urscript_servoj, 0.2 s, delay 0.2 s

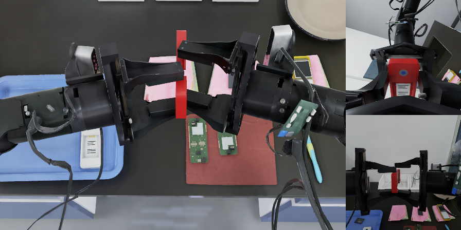R joints 23 68 -67 80 48 27, 236 -19 419, 34 94 -10, 29 0 96, 72. L joints -26 69 -68 -81 51 -27, 210 2 430, 24 -97 -8, -30 0 -95, 48. Camera 5 -2 854, 38 1 -93, 0 -100 -1
servoj([0.4000, 1.1923, -1.1656, 1.3889, 0.8443, 0.4642]) # right
rq_move(37) # right
servoj([-0.4457, 1.1967, -1.1903, -1.4177, 0.8851, -0.4747]) # left
rq_move(111) # left

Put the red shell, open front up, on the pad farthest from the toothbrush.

servoj([0.4041, 1.1914, -1.1689, 1.3901, 0.8324, 0.4617]) # right
rq_move(38) # right
rq_move(239) # left
